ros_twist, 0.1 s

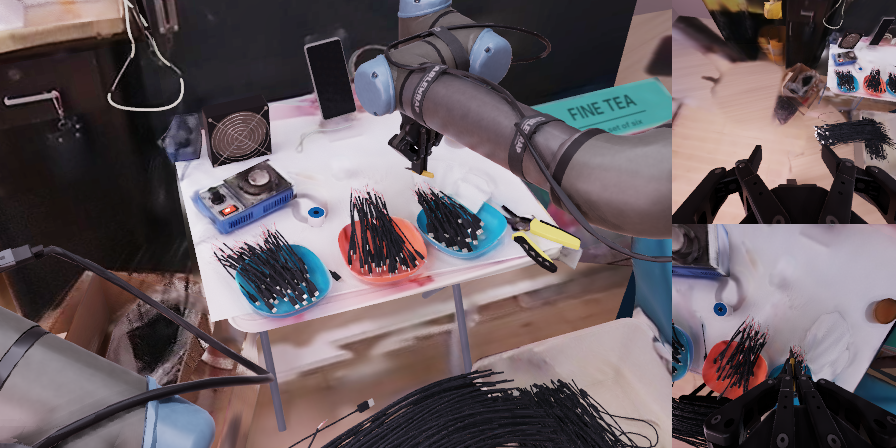R 821 -338 111, -1 -4 -100, 25 -97 3, 5. L 369 365 418, 46 -1 -89, 1 -100 2, 87. Camera -90 302 998, 65 -34 -68, -47 -88 0

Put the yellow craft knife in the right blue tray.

right_twist: {linear: {x: -0.168, y: -0.179, z: -0.012}, angular: {x: -0.10, y: 0.46, z: 0.56}}
right_gripper: {position: 0.000}
left_twist: {linear: {x: 0.000, y: 0.000, z: 0.000}, angular: {x: 0.00, y: 0.00, z: 0.00}}
left_gripper: {position: 0.087}
